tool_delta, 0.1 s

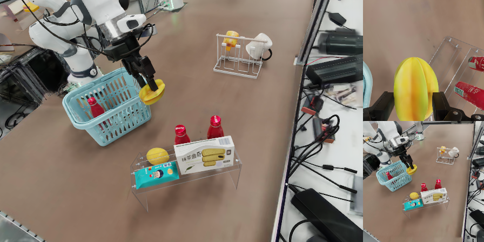R -167 477 579, 27 93 -23, 67 -35 -65, 50. Camera 727, -8 75 65, 99 11 0

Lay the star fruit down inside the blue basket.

R499450461505505487460
